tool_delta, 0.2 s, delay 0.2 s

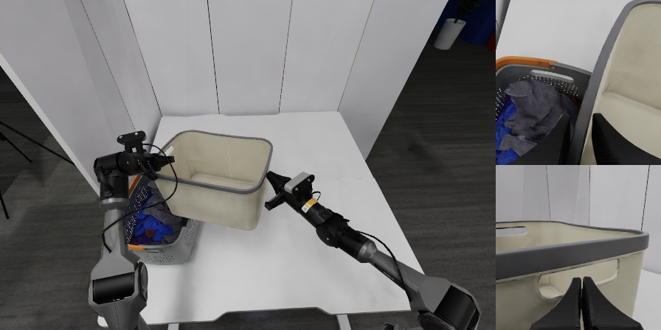R 71 557 472, -64 -1 77, 77 2 64, 0. L -292 571 540, 7 70 71, 98 -17 7, 16. Camera 968, 0 73 68, 100 0 0

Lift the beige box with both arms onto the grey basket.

R495456542509500498500 L519487452496515497484
